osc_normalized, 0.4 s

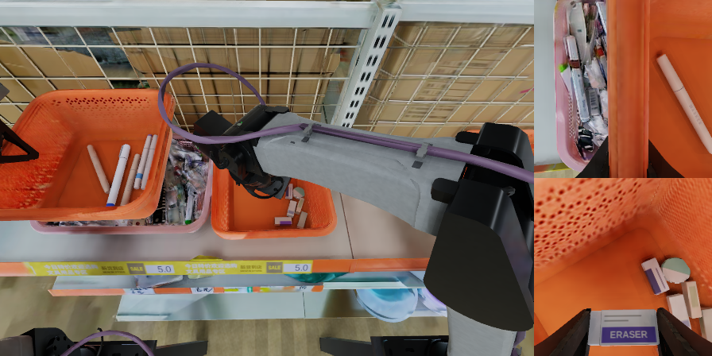R 341 -18 96, 44 -23 -87, -47 -88 0, 41. L 307 402 221, 36 -21 -91, 3 -97 23, 13. Camera 53 4 553, 53 -2 -85, -1 -100 1

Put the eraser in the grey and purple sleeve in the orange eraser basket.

[-0.009, 0.001, -0.154, -0.020, 0.016, 0.003, 1.00, 0.000, 0.000, 0.000, 0.000, 0.000, 0.000, 1.00]
